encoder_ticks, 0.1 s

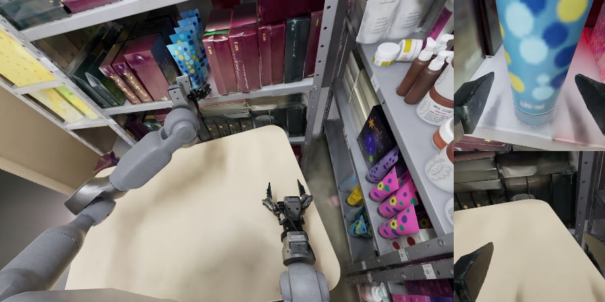R joints -99 76 33 127 12 -12 0, 424 -209 88, 95 14 -26, 15 -99 1, 88. L joints 7 -71 26 -89 -66 22 -70, 746 121 252, 94 21 -27, 22 -98 0, 78. Camera 148 -206 728, 51 27 -82, 14 -96 -23
917,2912,2418,3495,2180,1911,2047,88,2132,1242,2344,1033,1294,2300,1255,78

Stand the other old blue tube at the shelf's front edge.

917,2912,2418,3495,2180,1911,2047,88,2156,1259,2341,962,1284,2315,1210,78
